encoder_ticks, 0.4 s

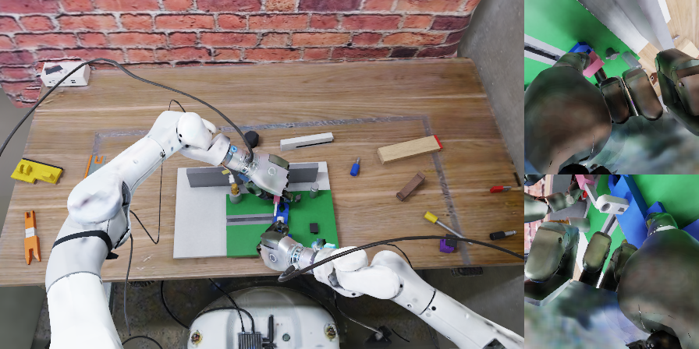R joints -58 -53 -32 -136 -105 36 14, 396 -43 56, 49 -8 -87, -17 -99 -1, 33, tips 41 -140 240, 42 -185 242, 32 -140 150, 53 -143 142, 67 -149 120. L joints -18 23 92 -55 76 -57 38, 497 -39 86, -3 -15 -99, -7 -99 15, 10, tips -2 156 232, -5 180 234, 4 149 142, 22 154 132, 41 162 118. Camera 0 22 1123, 48 -2 -88, -5 -100 0
1391,1449,1687,498,850,2456,2212,33,41,-140,240,42,-185,242,32,-140,150,53,-143,142,67,-149,120,1840,2306,3098,1423,2918,1402,2480,10,-2,156,232,-5,180,234,4,149,142,22,154,132,41,162,118

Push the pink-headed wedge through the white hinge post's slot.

1391,1449,1687,498,850,2456,2212,0,41,-140,240,42,-185,241,32,-140,150,53,-143,142,67,-149,120,1845,2257,3112,1485,2955,1414,2532,0,-3,155,233,-4,179,234,4,149,142,22,153,132,41,162,118
